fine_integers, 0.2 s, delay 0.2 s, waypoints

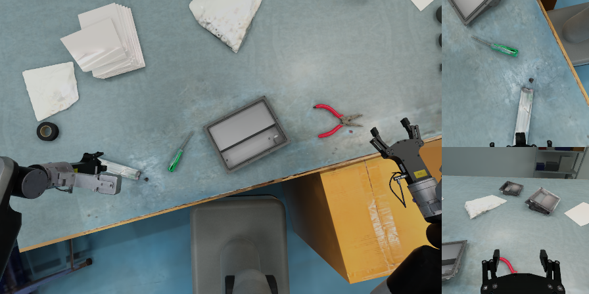R 455 -329 224, 92 25 -30, 27 -96 1, 69. L 377 414 104, 7 -25 -97, -99 12 -11, 0. Camera 381 81 908, 6 0 -100, -2 -100 0
45523,-32906,22443,-23934,-3424,-17613,6940,37662,41361,10416,19834,-22674,3595,0

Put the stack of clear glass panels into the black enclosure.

45523,-32906,22443,-23934,-3424,-17613,6940,37788,41332,9029,19977,-22577,3623,4082
